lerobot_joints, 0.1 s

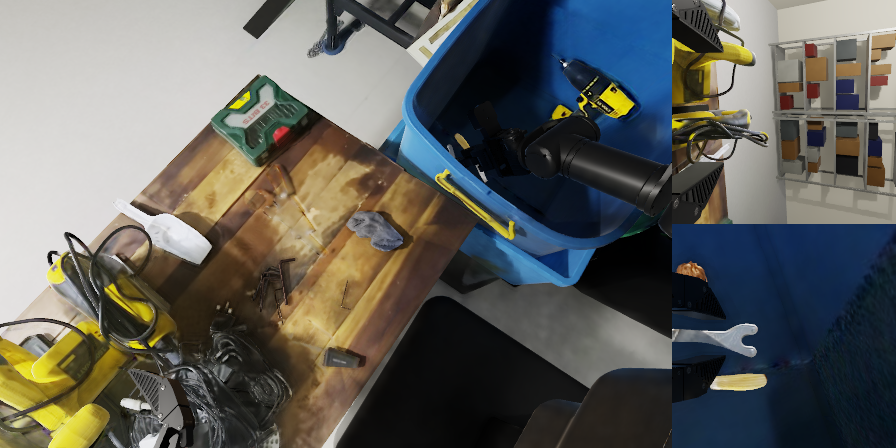R joints 17 -40 -4 -69 -51 29 -1, 298 -578 -221, 41 -16 -90, -35 -94 0, 39. L joints 6 8 14 -156 12 70 -11, 482 234 269, 95 -15 -28, -15 -99 0, 108. Camera 282 27 764, 18 -25 -95, -82 -58 0
{"right_j1.pos": 16.6, "right_j2.pos": -39.9, "right_j3.pos": -4.4, "right_j4.pos": -69.2, "right_j5.pos": -51.0, "right_j6.pos": 29.4, "right_j7.pos": -1.4, "right_grip.pos": 37, "left_j1.pos": 6.0, "left_j2.pos": 8.2, "left_j3.pos": 14.0, "left_j4.pos": -155.8, "left_j5.pos": 12.4, "left_j6.pos": 70.3, "left_j7.pos": -10.9, "left_grip.pos": 100}

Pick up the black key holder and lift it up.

{"right_j1.pos": 16.6, "right_j2.pos": -39.9, "right_j3.pos": -4.5, "right_j4.pos": -69.3, "right_j5.pos": -50.8, "right_j6.pos": 29.1, "right_j7.pos": -1.3, "right_grip.pos": 37, "left_j1.pos": 6.0, "left_j2.pos": 8.2, "left_j3.pos": 14.0, "left_j4.pos": -155.8, "left_j5.pos": 12.4, "left_j6.pos": 70.3, "left_j7.pos": -10.9, "left_grip.pos": 100}
